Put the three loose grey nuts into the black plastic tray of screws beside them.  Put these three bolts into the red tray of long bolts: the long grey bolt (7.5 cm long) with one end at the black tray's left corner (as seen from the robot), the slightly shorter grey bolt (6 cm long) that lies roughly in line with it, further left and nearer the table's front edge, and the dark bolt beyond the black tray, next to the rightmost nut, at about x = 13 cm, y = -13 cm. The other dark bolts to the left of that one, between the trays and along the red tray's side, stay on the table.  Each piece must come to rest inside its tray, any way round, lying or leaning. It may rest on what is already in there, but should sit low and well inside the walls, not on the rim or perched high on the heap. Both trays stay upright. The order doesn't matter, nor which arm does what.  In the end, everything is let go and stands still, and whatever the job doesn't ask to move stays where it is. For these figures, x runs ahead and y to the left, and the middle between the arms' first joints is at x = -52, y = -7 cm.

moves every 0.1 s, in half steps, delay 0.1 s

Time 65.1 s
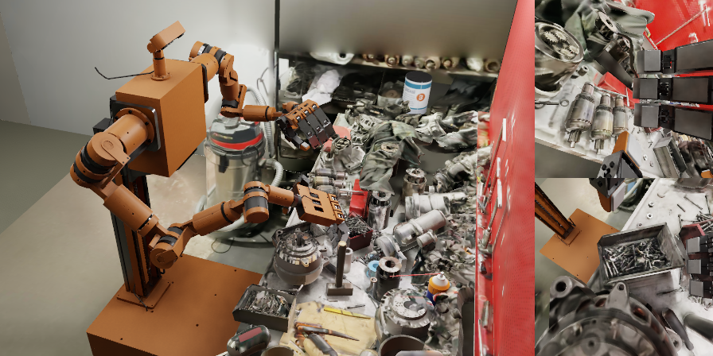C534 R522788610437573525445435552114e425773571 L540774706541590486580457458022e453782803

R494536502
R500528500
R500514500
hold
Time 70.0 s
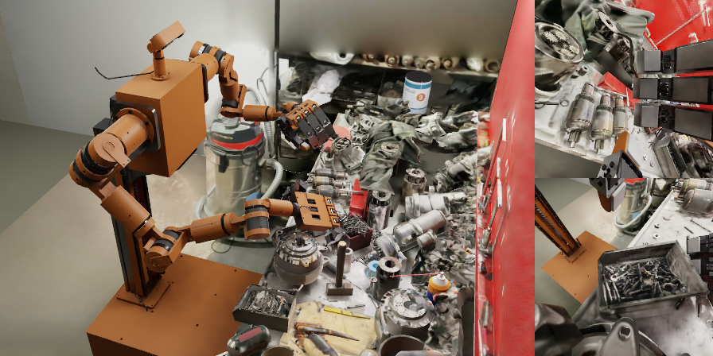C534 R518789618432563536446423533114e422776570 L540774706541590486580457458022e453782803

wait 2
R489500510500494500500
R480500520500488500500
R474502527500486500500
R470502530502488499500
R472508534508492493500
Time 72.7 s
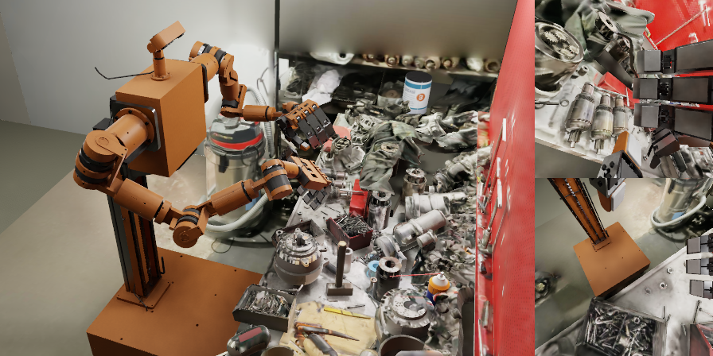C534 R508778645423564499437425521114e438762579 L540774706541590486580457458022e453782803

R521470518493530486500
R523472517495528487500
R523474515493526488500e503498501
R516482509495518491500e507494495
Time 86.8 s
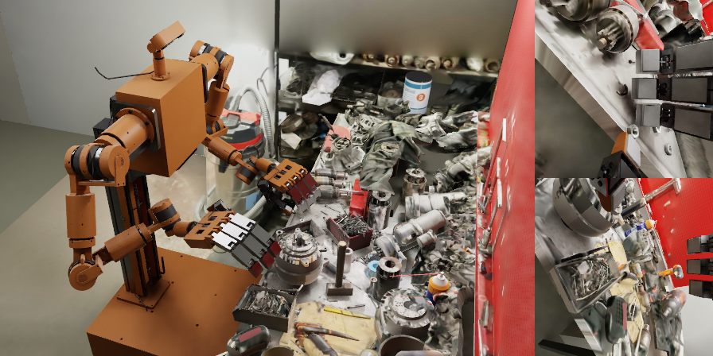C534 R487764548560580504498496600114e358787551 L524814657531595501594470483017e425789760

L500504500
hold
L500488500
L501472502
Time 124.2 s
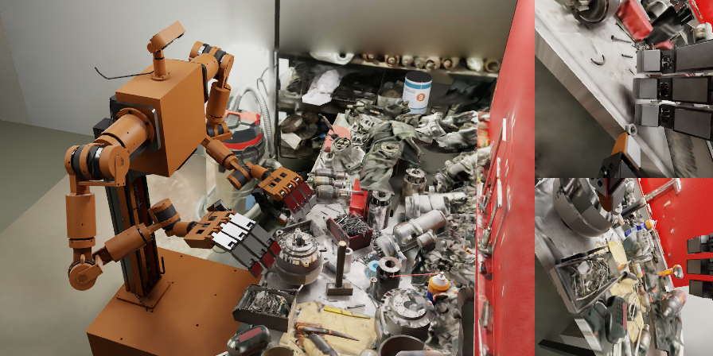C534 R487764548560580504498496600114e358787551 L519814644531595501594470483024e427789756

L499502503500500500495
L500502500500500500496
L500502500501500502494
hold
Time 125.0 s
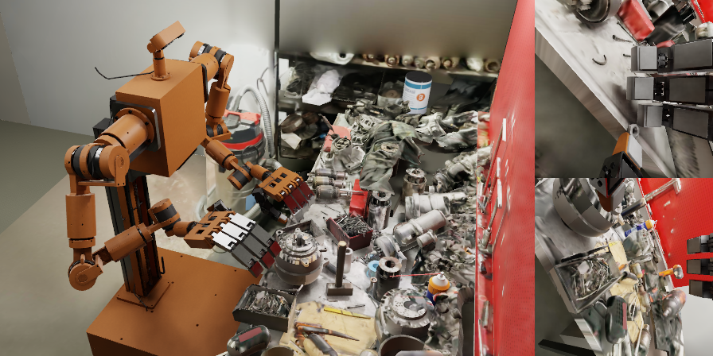C534 R487764548560580504498496600114e358787551 L519814644530595501594470483013e427788756

hold
hold
hold
hold
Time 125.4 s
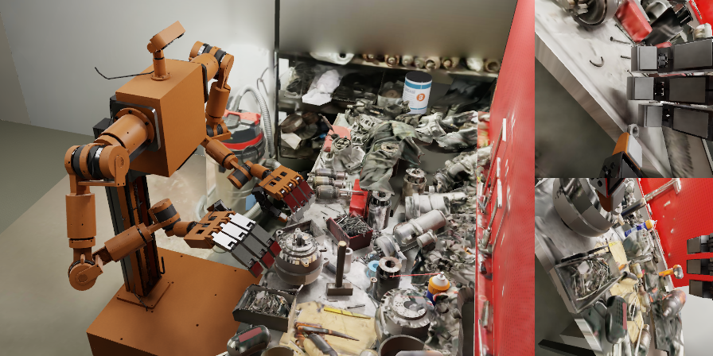C534 R487764548560580504498496600114e358787551 L519813644530595501594470483013e427788756

hold
hold
hold
L502480495498500501500
L504458488494502502500
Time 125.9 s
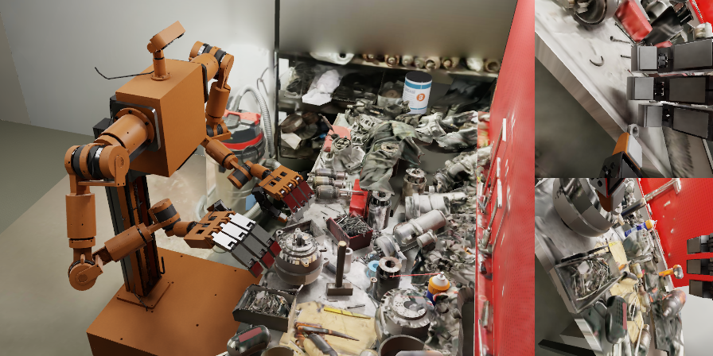C534 R487764548560580504498496600114e358787551 L519812644530596501594471483013e427788755

L506442476489504504500
L512430468483504506500
L507442455484504508500
L501454444486504507500
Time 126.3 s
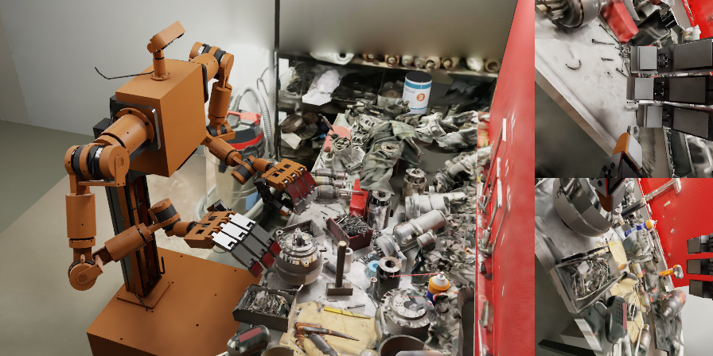C534 R487764548560580504498496600114e358787551 L520800638526596491595473483013e431789753

L489466423484504508500
L481476407484504508500
L478484404486504507500
L479492408487502505500
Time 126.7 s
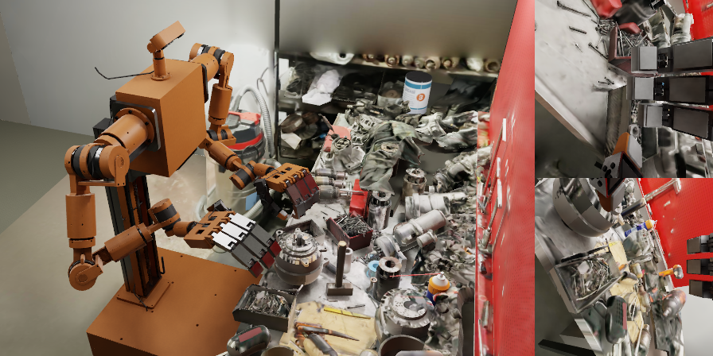C534 R487764548560580504498496600114e358787551 L517794622520596480596477483013e432786741

L481504424489502504500
L484510440491502505500
L491518457494502502500
L493524470496502501500
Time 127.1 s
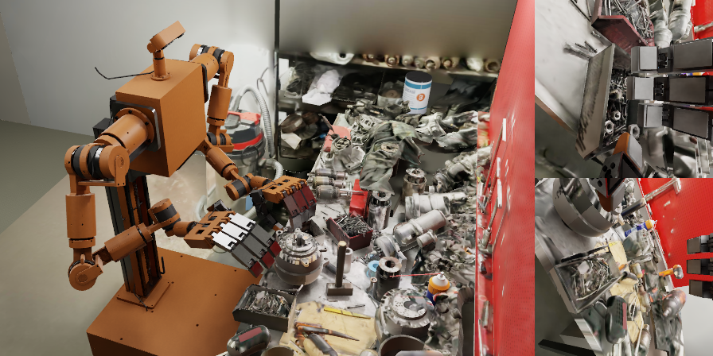C534 R487764548560580504498496600114e358787551 L514796607516595473596479482013e432781728

L497528486
L499528496
L499516498
hold
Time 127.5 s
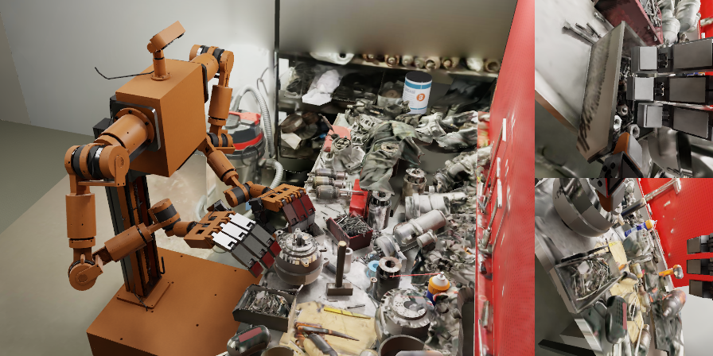C534 R487764548560580504498496600114e358787551 L513802604515595473596479482013e435779725

hold
hold
hold
L500498500500500500511
L500498500498500501511
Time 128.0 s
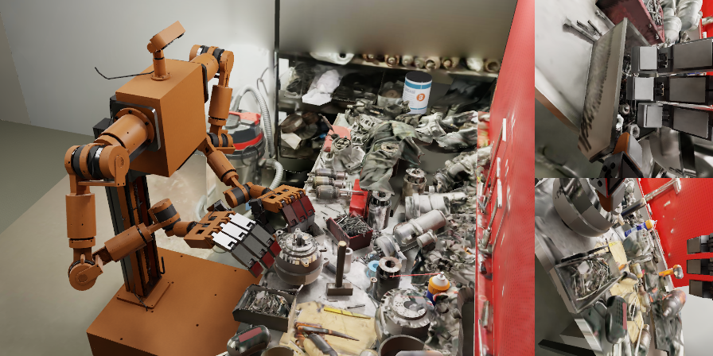C534 R487764548560580504498496600114e358787551 L513802604515595472596479482017e435779724

hold
hold
hold
hold
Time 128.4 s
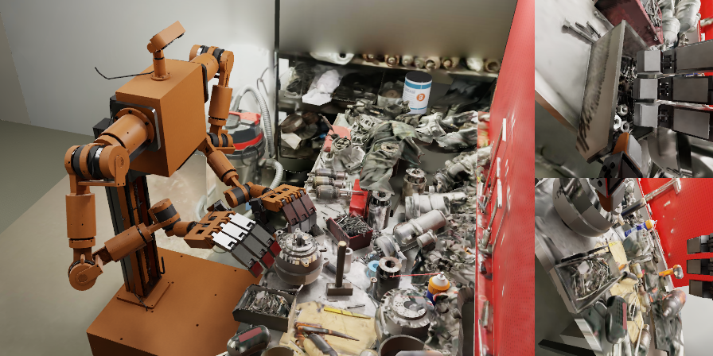C534 R487764548560580504498496600114e358787551 L513802604516595472596479482022e435779724

hold
L500500500500500500505
L500500500500500500505
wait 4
L501482504
L502464506
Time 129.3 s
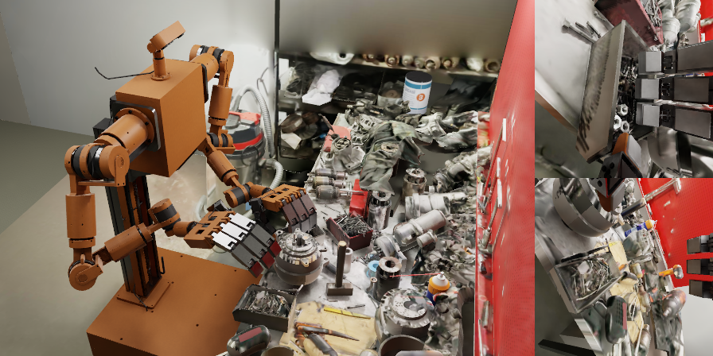C534 R487764548560580504498496600114e358787551 L513801604515595472596479482026e435779725

L513454525
L523452545
L538468569
L547486589
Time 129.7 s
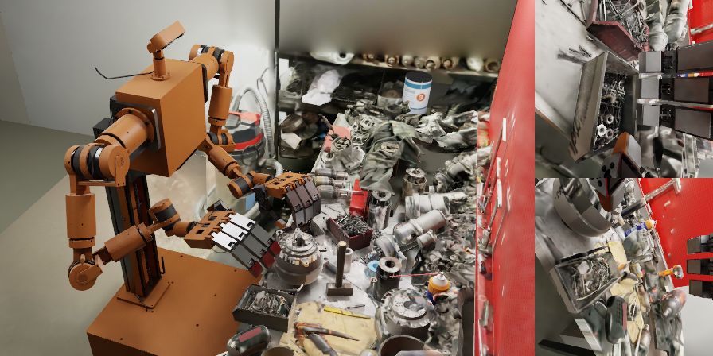C534 R487764548560580504498496600114e358787551 L517791610515594470596479482026e434782731

L548498591504498499500
L546502585505494496500
L539510571509490495500e490510531
L532516559511486496500
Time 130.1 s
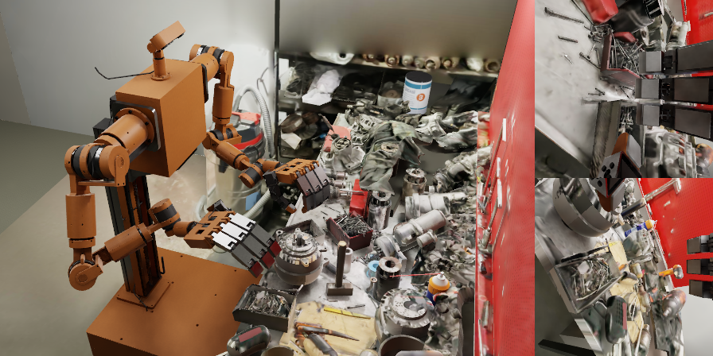C534 R487764548560580504498496600114e358787551 L527790629518595474596478485026e437787743

L526524542515480495500
L520530527518476491500
L514534516520474491500
L510538509519472493500
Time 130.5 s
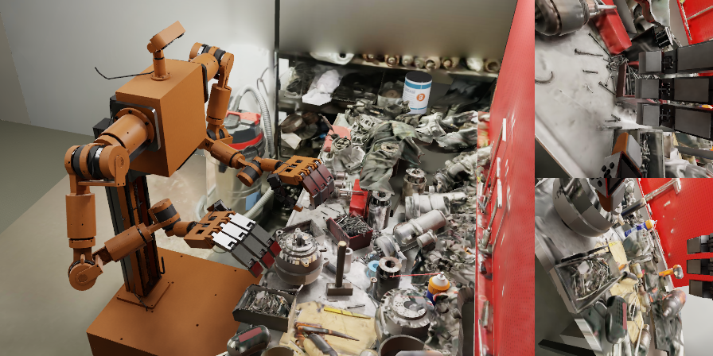C534 R487764548560580504498496600114e358787551 L533795637527596489596473498026e429785740

L506536506519472493500
L506534506517472494500e468470454
L505524502511482496500e493490486
L499516498504490501500
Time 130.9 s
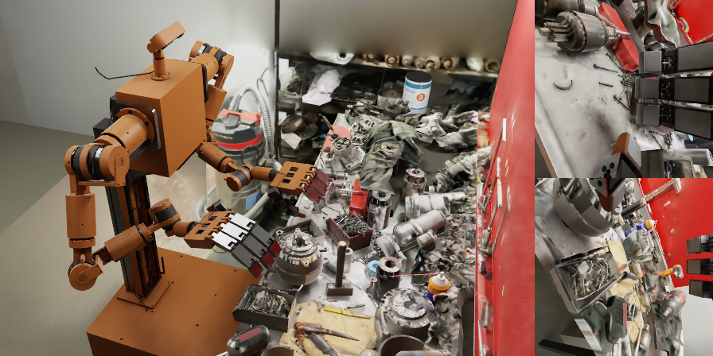C534 R487764548560580504498496600114e358787551 L535802640533594509593466513026e419778728

L501506502504494499500
hold
hold
hold
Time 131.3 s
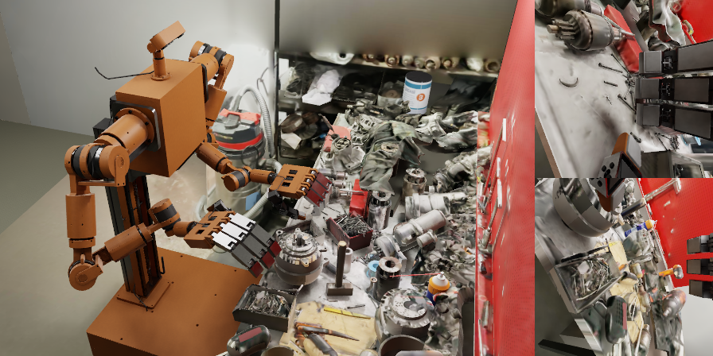C534 R487764548560580504498496600114e358787551 L535804640533593513592465516026e420778728

hold
L509508490
L517514481
L520516478498498501500
L522516477
L515518484
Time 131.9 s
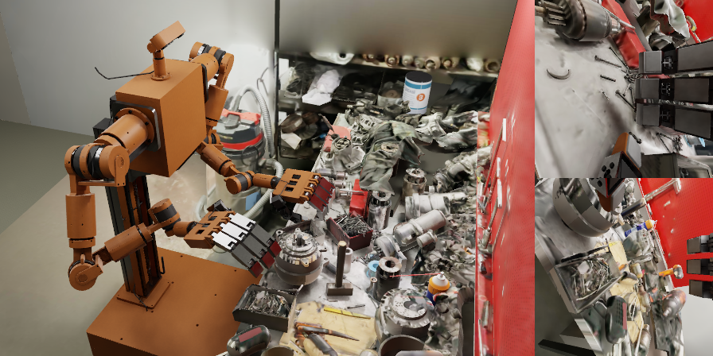C534 R487764548560580504498496600114e358787551 L539808636533594513592466516026e424779726

L507516491
L503516497
L502516499
L494510513
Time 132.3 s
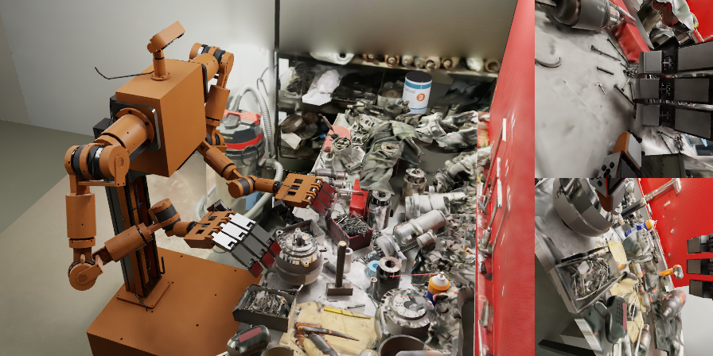C534 R487764548560580504498496600114e358787551 L540810634533594512592465517026e428779726

L487502524502502499500
L485504529502506499500
L488504530500508500500
L489504528500514500500e495516540
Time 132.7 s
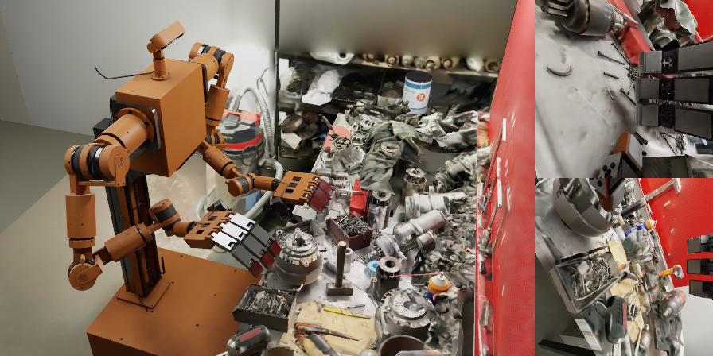C534 R487764548560580504498496600114e358787551 L538810638534594510593465514026e427781731

L490504525502520499500e508522550
L493502526506526498500
L492504524504532499500
L494504525503534497500
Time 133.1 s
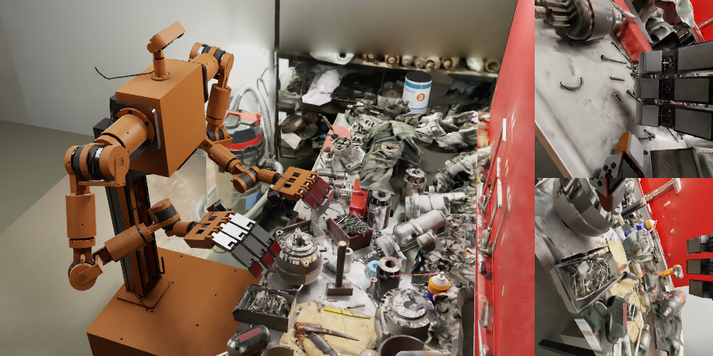C534 R487764548560580504498496600114e358787551 L535811643534594504594466498026e431787745

L496504525501534497500e567514578
L496502525501534497500e563504562
L496502525505532496500
L496502523503532497500
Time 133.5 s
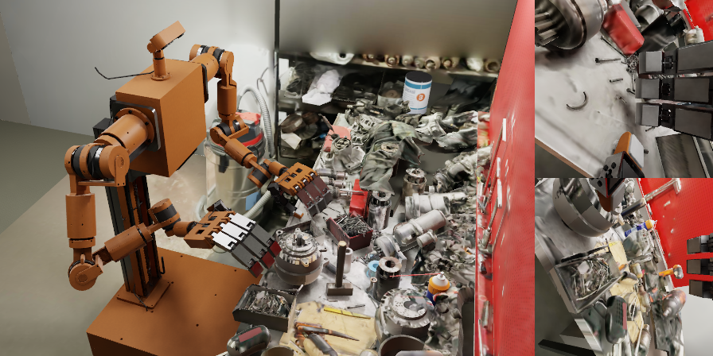C534 R487764548560580504498496600114e358787551 L533811647534594494590466473026e447790763

L494502524501534497500
L493502522501532497500
L494502519501528497500e550486516
L497500514500520500500e528494500
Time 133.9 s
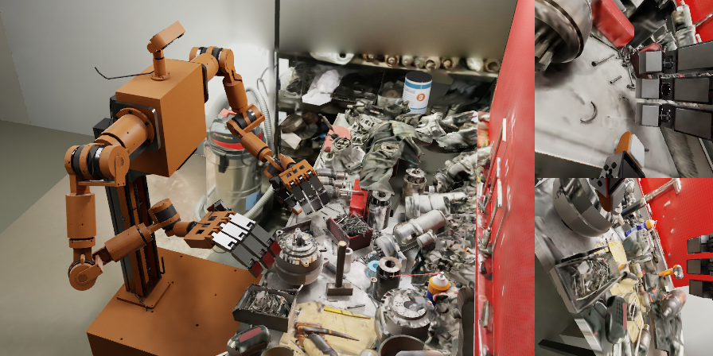C534 R487764548560580504498496600114e358787551 L531811651533593487580465452026e463787774

L499502509502512499500
L499486504501506497500
L503472501
L498484501500492500500
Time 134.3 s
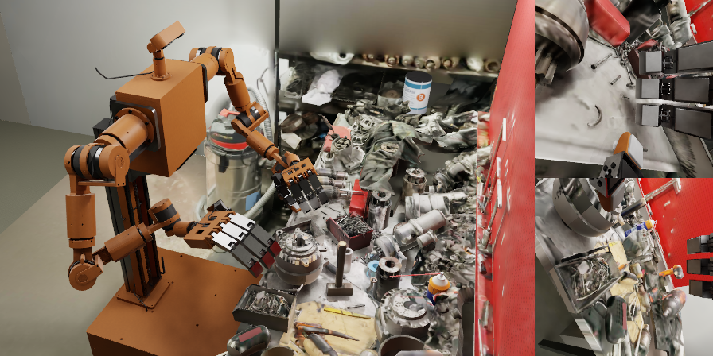C534 R487764548560580504498496600114e358787551 L530810653532593485576465445026e466786775

L492498503500486500500
L486504507501476502505
L480506509501468502505e396522483
L476506511501468502505e383518472
